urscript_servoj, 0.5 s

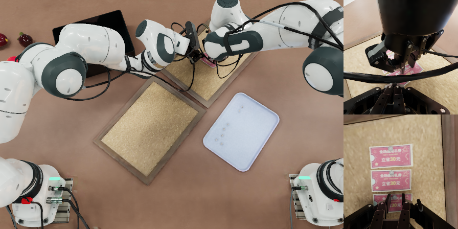R joints 34 40 -1 -102 2 142 81, 544 -161 19, 0 0 -100, -74 -67 0, 28. L joints -29 64 -25 -76 -45 169 88, 561 -112 21, 12 -70 -70, -98 -17 1, 0. Camera -91 12 1038, 34 1 -94, 0 -100 -1
servoj([0.6001, 0.6964, -0.0232, -1.7744, 0.0291, 2.4859, 1.4102]) # right
rq_move(174) # right
servoj([-0.5129, 1.1232, -0.4440, -1.3299, -0.7803, 2.9439, 1.5339]) # left
rq_move(255) # left

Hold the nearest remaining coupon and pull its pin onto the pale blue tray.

servoj([0.6085, 0.6899, -0.0291, -1.7734, 0.0296, 2.4764, 1.4058]) # right
rq_move(255) # right
servoj([-0.5130, 1.1258, -0.4427, -1.3320, -0.7699, 2.9438, 1.5295]) # left
